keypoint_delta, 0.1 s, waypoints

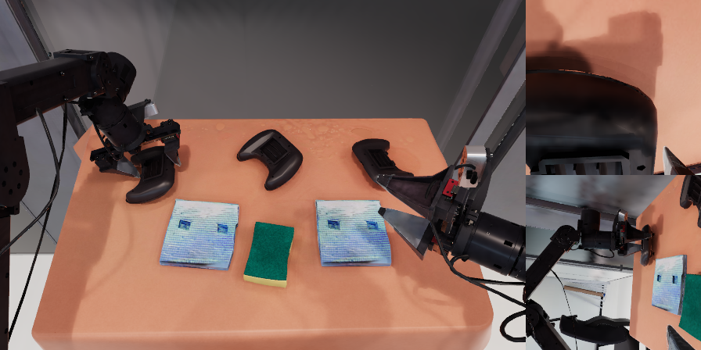R 157 434 297, -82 15 56, 25 96 11, 82. L -203 618 501, 30 95 3, 95 -30 10, 82. Camera 649, 0 79 62, 100 0 0

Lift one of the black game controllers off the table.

R500500500501501500501501500 L499500499463512498541488506
